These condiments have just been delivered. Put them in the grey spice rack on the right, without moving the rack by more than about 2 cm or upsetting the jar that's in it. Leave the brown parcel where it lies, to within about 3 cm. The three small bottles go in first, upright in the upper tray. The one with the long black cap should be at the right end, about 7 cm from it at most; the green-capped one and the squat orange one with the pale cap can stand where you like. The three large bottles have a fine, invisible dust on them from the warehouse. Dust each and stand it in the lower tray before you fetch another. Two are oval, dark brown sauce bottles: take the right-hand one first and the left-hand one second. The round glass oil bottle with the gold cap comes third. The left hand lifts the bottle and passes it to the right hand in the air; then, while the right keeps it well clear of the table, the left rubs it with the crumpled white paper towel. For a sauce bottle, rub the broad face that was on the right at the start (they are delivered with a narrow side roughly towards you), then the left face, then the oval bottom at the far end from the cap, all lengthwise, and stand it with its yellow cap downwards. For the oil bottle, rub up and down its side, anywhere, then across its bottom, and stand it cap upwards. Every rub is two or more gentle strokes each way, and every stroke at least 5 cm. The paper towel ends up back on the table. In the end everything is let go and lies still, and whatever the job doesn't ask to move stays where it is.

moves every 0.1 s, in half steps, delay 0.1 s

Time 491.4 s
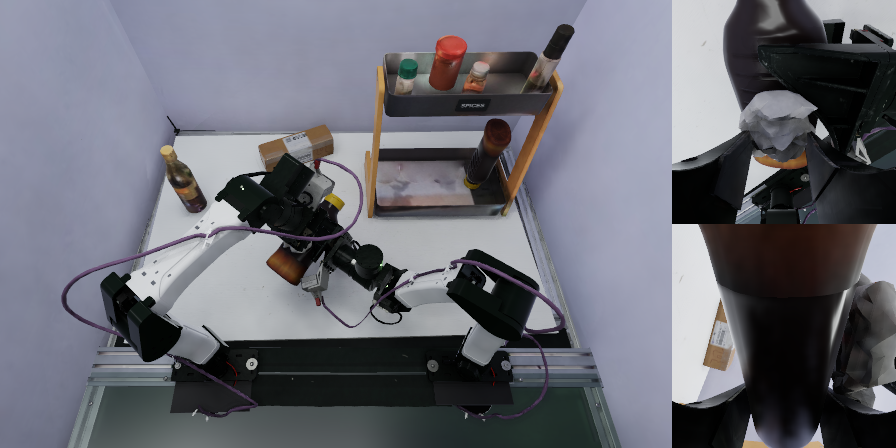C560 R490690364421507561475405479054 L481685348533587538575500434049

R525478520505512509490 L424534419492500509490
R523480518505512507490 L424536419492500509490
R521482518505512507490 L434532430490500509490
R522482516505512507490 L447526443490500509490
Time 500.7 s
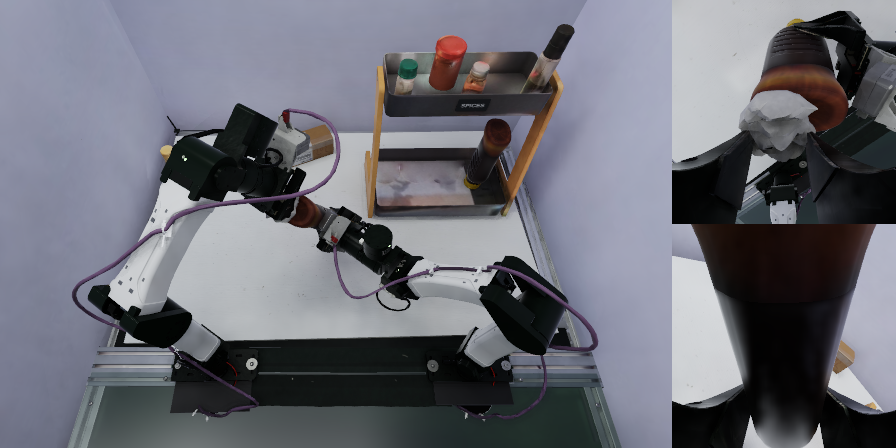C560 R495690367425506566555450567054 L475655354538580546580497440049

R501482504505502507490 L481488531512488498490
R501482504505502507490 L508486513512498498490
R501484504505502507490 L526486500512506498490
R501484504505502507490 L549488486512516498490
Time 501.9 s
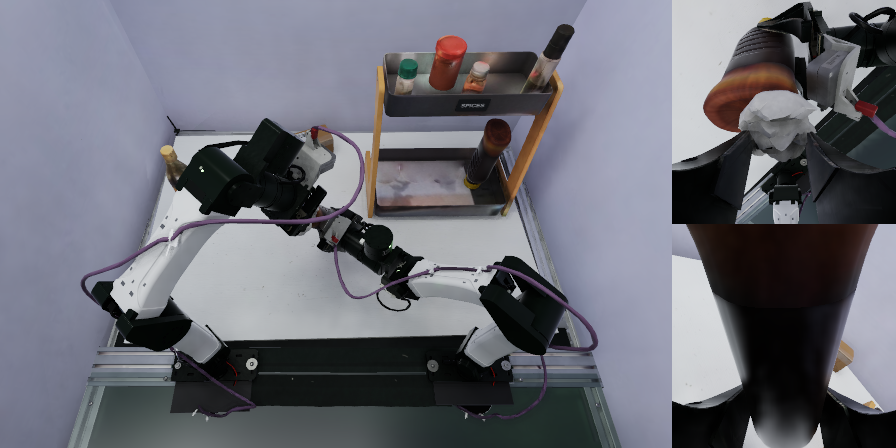C560 R495690367426507566555450567054 L486655345543581540567501426049

R498478502505500507490 L498486524508492491490
R498478502505500507490 L477486543508482491490
R498480502505500507490 L460486556508476491490
R496478501505500507490 L444488570509468493490
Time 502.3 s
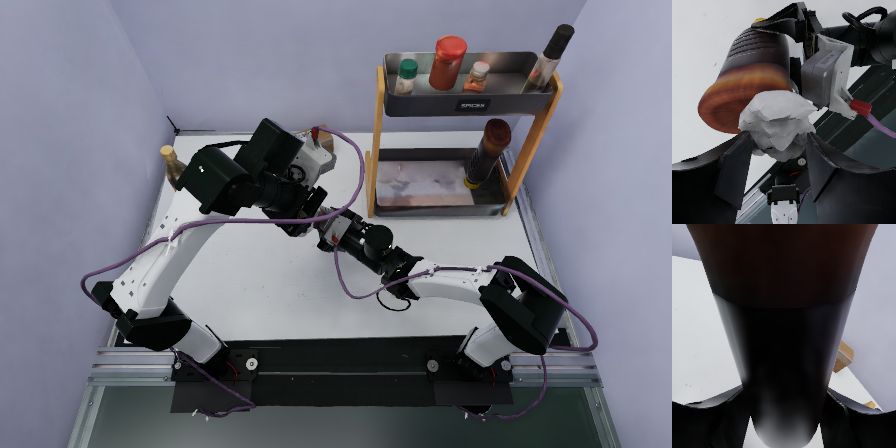C560 R495690367426507566555450567054 L484655346544581540570498428049

R496478501505500507490 L435488572511464496490
R498480502505500507490 L446488560512470498490
R498482502505500507490 L455488551512476498490
R498482502505500505490 L471488538512484498490
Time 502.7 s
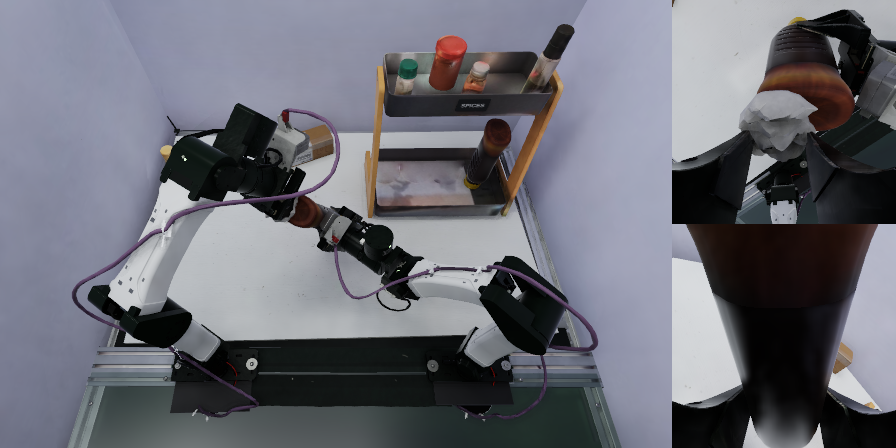C560 R495689367425505566555450566054 L475655354537581546580497440049

R498484502503500505490 L483488532512488498490
R498486502503500505490 L506488515512498498490
R498486502 L526488502512506498490
R498488502 L547488487512516498490
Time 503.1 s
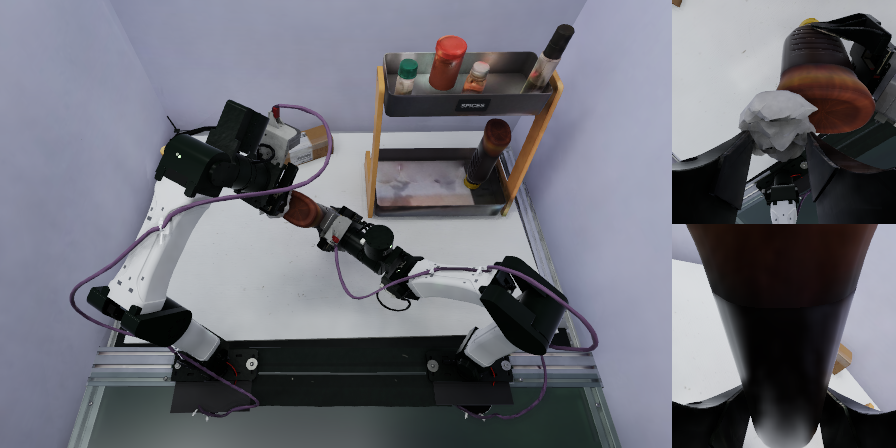C560 R495689367425505566556450566054 L473655356536581547582498443049

R498488502 L563488476512522498490
R498486502 L577486462511530496490
R498484502503500505490 L578486456509530493490
R496482501505500507490 L562486470509524493490
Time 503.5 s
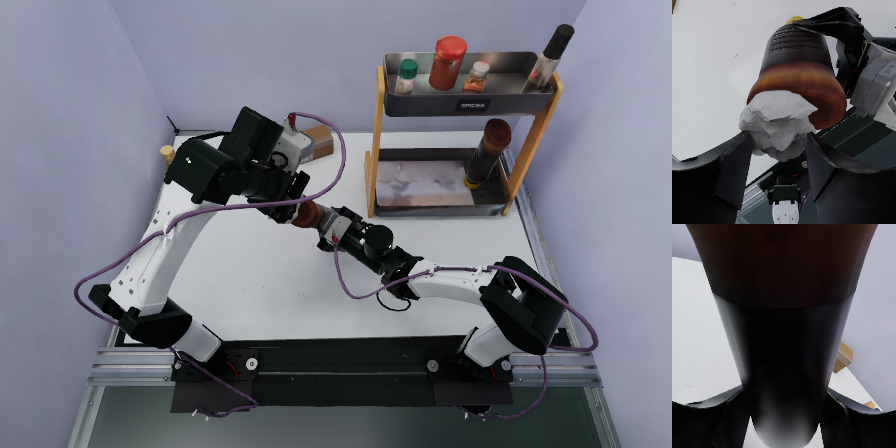C560 R495690367426506567555450566054 L480655350539581544575500434049

R496480501505500507490 L553486472508520491490
R496480501505500507490 L549486476508518491490
R496480501505500507490 L541486483508514491490
R496480501505500507490 L524464480508512491490
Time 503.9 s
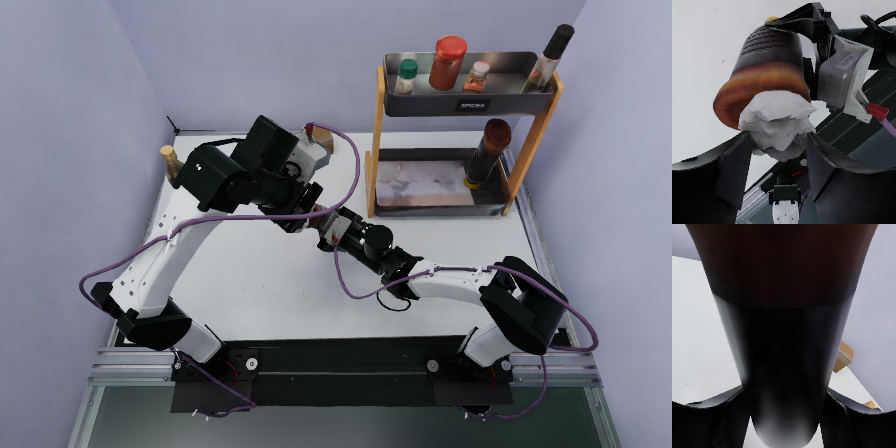C560 R495690367426506567555450567054 L485655346542581541570501428049

R496480501505500507490 L508440475508508491490
R498480502505500507490 L508442479508506491490
R502492502 L507454485510506491490
R509512506 L504476488507504493490
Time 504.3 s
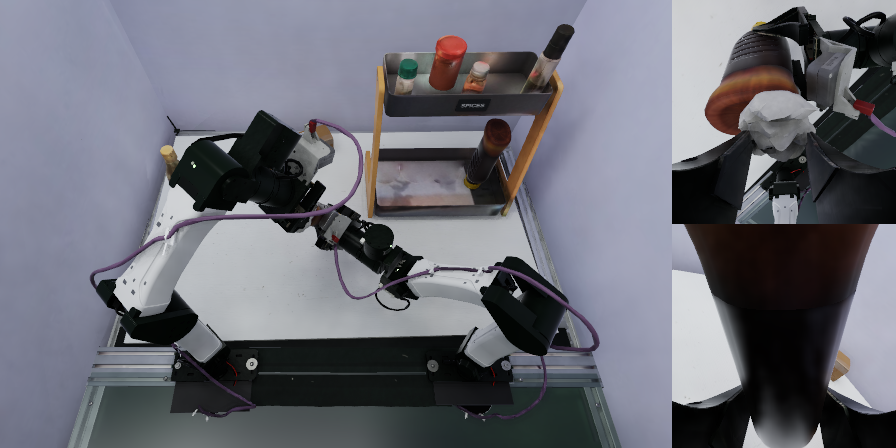C560 R493684367425500566557450565054 L485650344545580541568500426049

R509522506 L503484492507502495490
R509522506 L507482497507502493490
R508522503 L509480497509502493490
R506522503 L508480499509502493490
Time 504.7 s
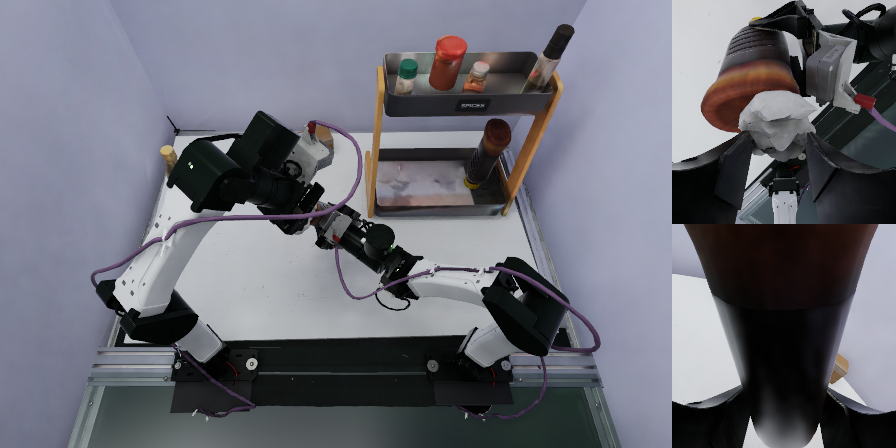C560 R493684367425500566557450565054 L485650343544581540567500426049

R506522501 L506480501509502493490
R506522501 L503480505507500493490
R506522501 L501482506507498493490
R506522501 L501482506507498493490
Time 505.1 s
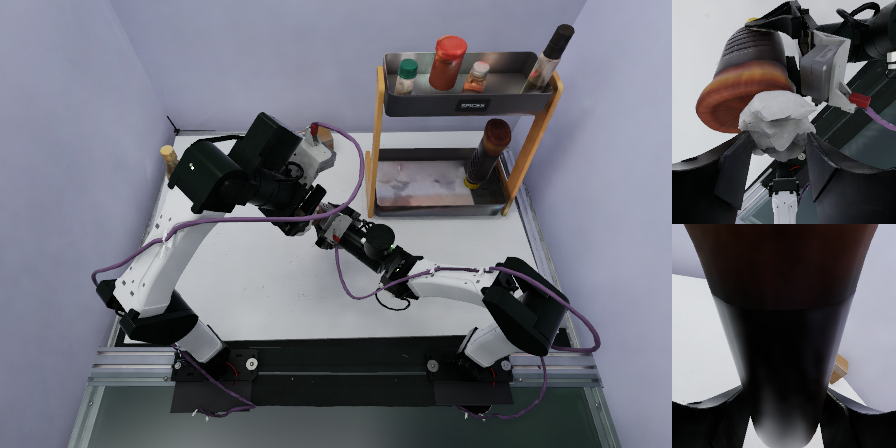C560 R493684367425499566557450565054 L486649342545580540566500425049

R506522501497500495490 L499488504507498495490
R504520501497500495490 L499492504
R502516500 L499498504
R498510500 L499504504
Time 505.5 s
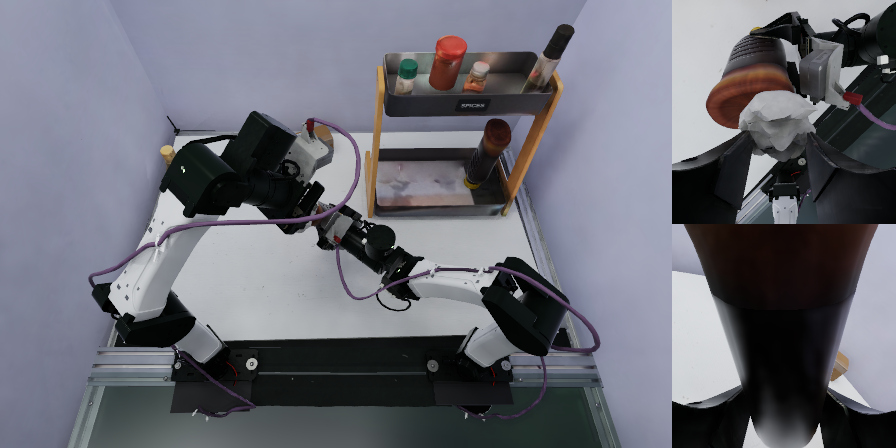C560 R494686367425501566557450565054 L486647343548577542566500425049

R498508500 L500506502
R498508500 L500508502
R498508500 L500508502
R498508500 L500508502
R498506500 L500508500
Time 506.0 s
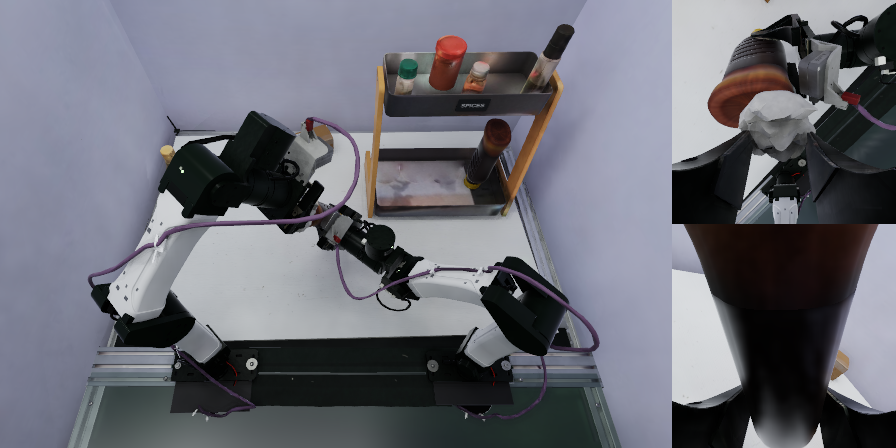C560 R494686367425501566557450565054 L486647343548577543566500425049

L500508500
L500506500
hold
hold
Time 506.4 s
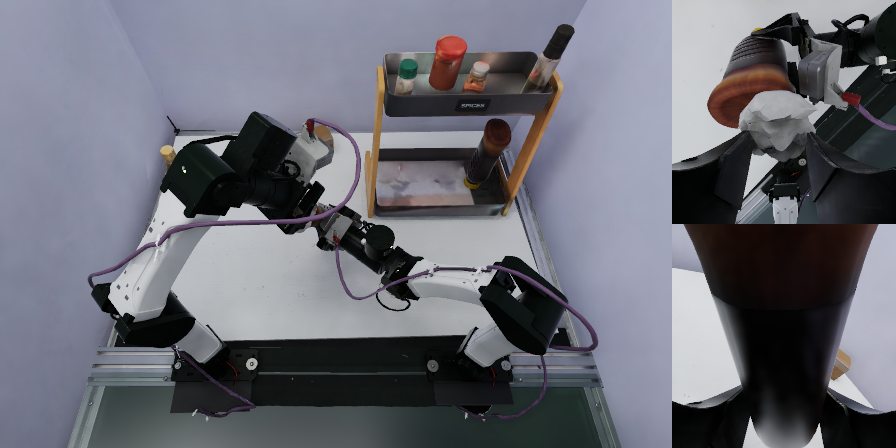C560 R494687367425502566556450566054 L486648343547577542566500425049

hold
R525516508498506502490 L490512500495496503490
R548534518497512504490 L477524502491492505490
R559542522497516506490 L471530501491490507490
R571532524498520510490 L463544506489486506490
R575512525499520516490 L456552511489482506490
R565492521503518519490 L460548512489484504490
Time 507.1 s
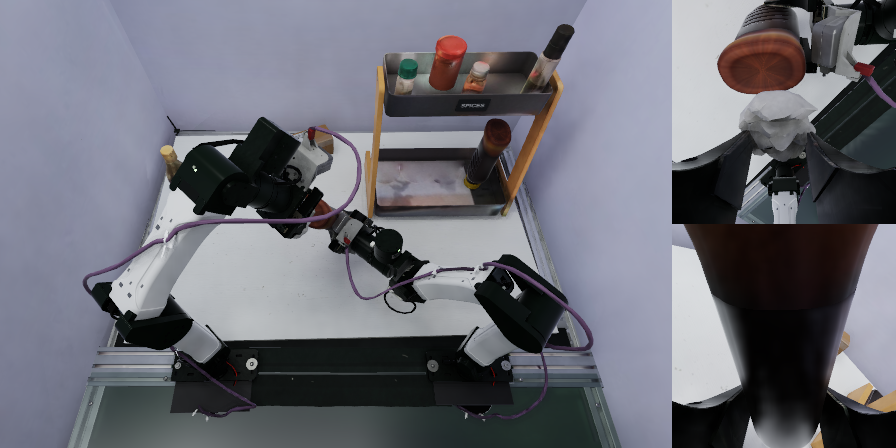C560 R505698370430507571560452564054 L482656343540583538570499428049

R565476521504520523490 L465554516489484504490
R564462517506520523490 L470560519491484503490
R569456513508520526490 L468572521489484504490
R553452511509516522490 L477546514494488501490
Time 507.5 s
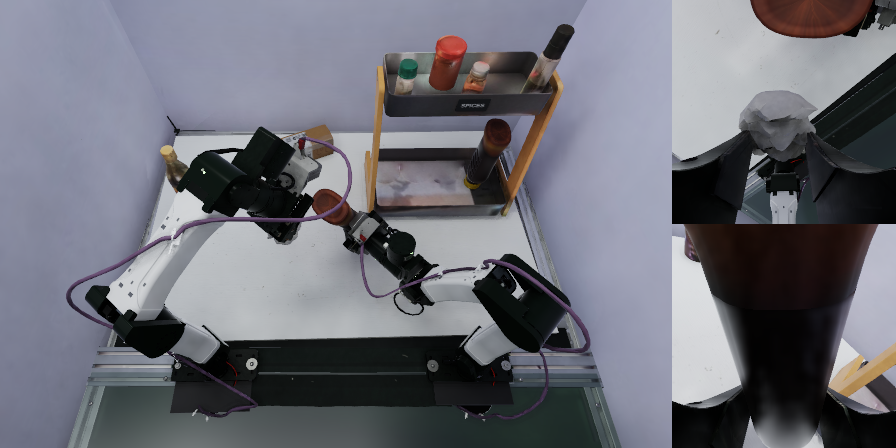C560 R515701372436507577568457560054 L476668345531588535576499435049

R555448511510518524490 L481544519494488501490
R555448509508518524490 L481550519494488501490
R569452509508520524490 L470570519489484504490
R561456510507518519490 L475556514491486505490
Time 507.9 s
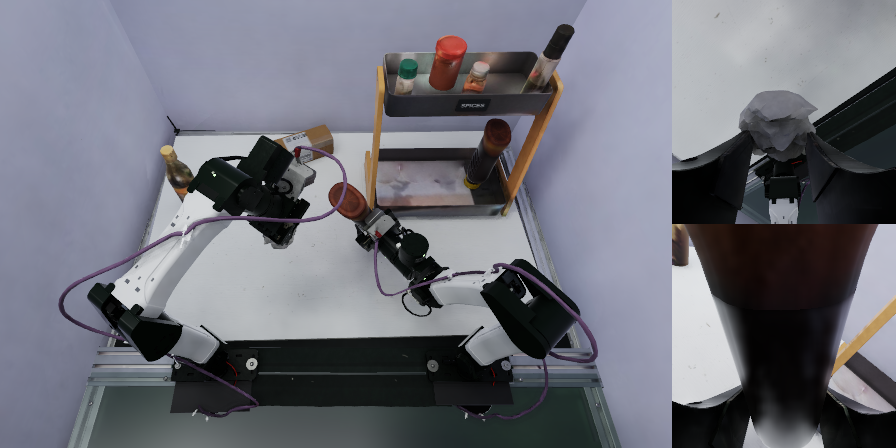C560 R523699374442503582575461554054 L472678348526591532579498439049

R561458510507518519490 L477554516491488503490
R558460507507518519490 L479558519493488503490
R568464507505520521490 L470576521489484506490
R558464506505518519490 L475562516489488506490
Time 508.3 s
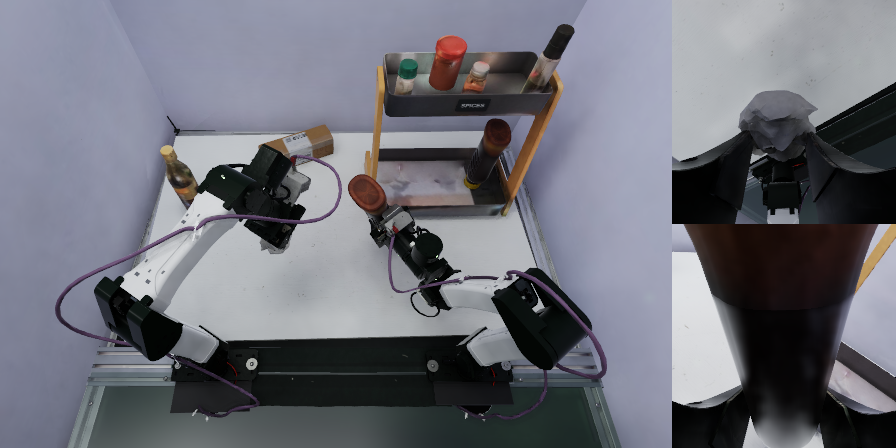C560 R531698376449500586581466548054 L469686350522593529582498443049

R560462506507518519490 L479562519491488505490
R560466504505518519490 L478572521489486506490
R570470505505520519490 L472590520484484510490
R558472506503518517490 L475574516487486508490
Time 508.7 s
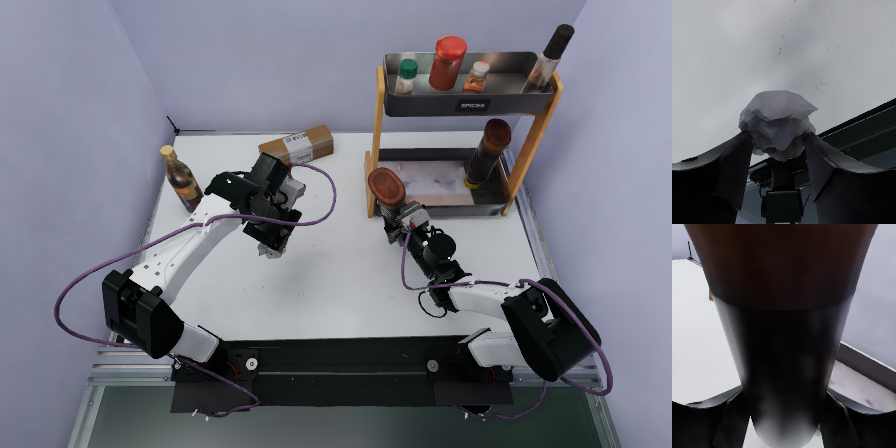C560 R542695377459497591588472539054 L466698352517595525586498449049

R556472503503516517490 L477574518489488508490
R555476501503516517490 L475574518489488506490
R566480503501518516490 L472586520487486508490
R557488501500516512490 L475572514487488508490
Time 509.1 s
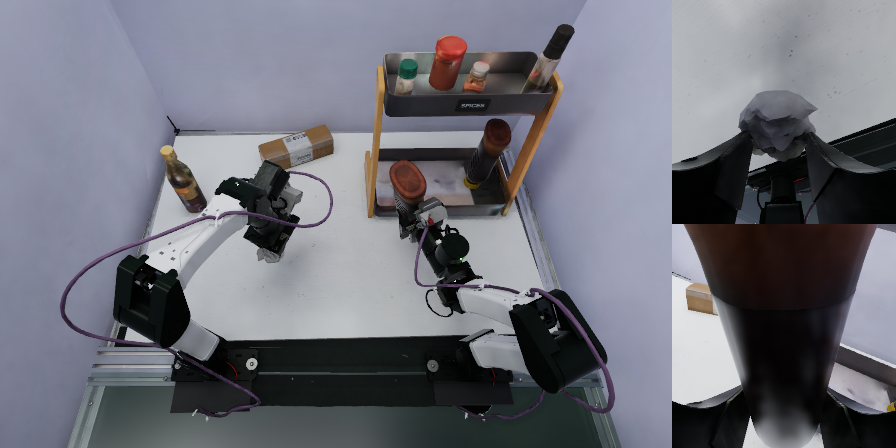C560 R551692379467493594593479530054 L463709354513597520588498453049

R559488502498516514490 L476574512489488508490
R561490500497518516490 L478574511491488507490
R565492501497518516490 L476578510491488507490
R575492502497520516490 L479578505491490507490
